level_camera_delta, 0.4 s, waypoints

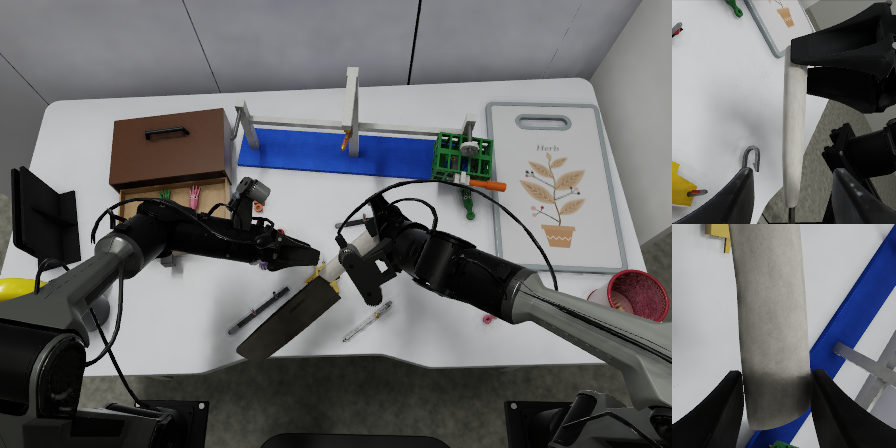R 40 685 277, -29 84 46, -50 -54 68, 36. L -74 671 245, 90 43 -3, 36 -79 -50, 43. Camera 844, -4 92 40, 100 4 0

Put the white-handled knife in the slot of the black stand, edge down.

R494502501500500504464 L510505498500500498499
